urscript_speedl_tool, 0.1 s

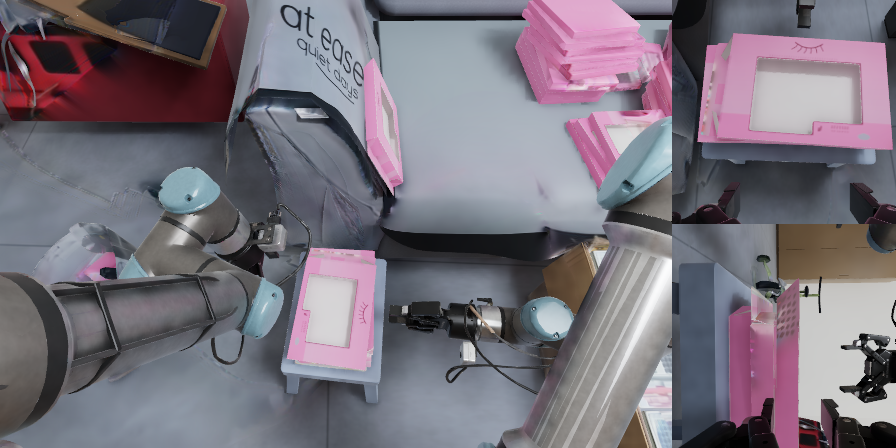R 117 870 295, -99 7 13, -7 -100 1, 42. L -140 776 342, 25 97 -2, -7 0 -100, 88. Camera 758, -1 86 52, 100 1 0

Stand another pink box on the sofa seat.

speedl(in_tool([0.000, 0.005, -0.002, 0.00, 0.00, 0.00]), a=5) # right
rq_move(133) # right
speedl(in_tool([0.000, 0.000, 0.000, 0.00, 0.00, 0.00]), a=5) # left
rq_move(0) # left
